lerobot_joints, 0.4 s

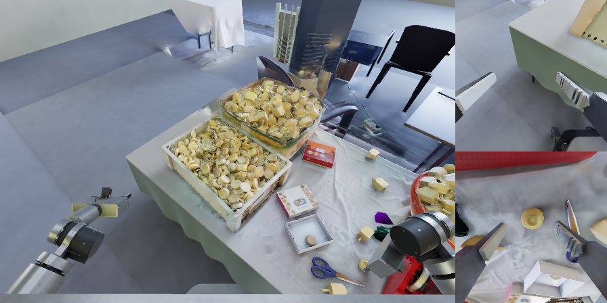R joints 101 -80 69 95 13 -102 -20, 280 -462 51, 0 0 -100, -66 75 -1, 61. L joints -80 -92 106 -97 23 43 -24, 508 428 76, 74 2 -67, 0 -100 -2, 78. Torso joints 14. Base. Camera 80 -1 813, 66 1 -75, 0 -100 -1
{"right_j1.pos": 101.2, "right_j2.pos": -80.4, "right_j3.pos": 69.5, "right_j4.pos": 95.1, "right_j5.pos": 12.7, "right_j6.pos": -102.0, "right_j7.pos": -19.7, "right_grip.pos": 78, "left_j1.pos": -80.0, "left_j2.pos": -91.6, "left_j3.pos": 106.3, "left_j4.pos": -97.2, "left_j5.pos": 23.2, "left_j6.pos": 43.1, "left_j7.pos": -23.9, "left_grip.pos": 99, "t1.pos": 13.8, "forward.pos": 0.0, "left.pos": 0.0, "turn_left.pos": 0.0}

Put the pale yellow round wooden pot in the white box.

{"right_j1.pos": 100.2, "right_j2.pos": -81.4, "right_j3.pos": 68.7, "right_j4.pos": 89.8, "right_j5.pos": 11.5, "right_j6.pos": -96.5, "right_j7.pos": -19.9, "right_grip.pos": 79, "left_j1.pos": -80.0, "left_j2.pos": -91.6, "left_j3.pos": 106.3, "left_j4.pos": -97.2, "left_j5.pos": 23.2, "left_j6.pos": 43.1, "left_j7.pos": -23.9, "left_grip.pos": 99, "t1.pos": 13.8, "forward.pos": 0.0, "left.pos": 0.0, "turn_left.pos": 0.0}
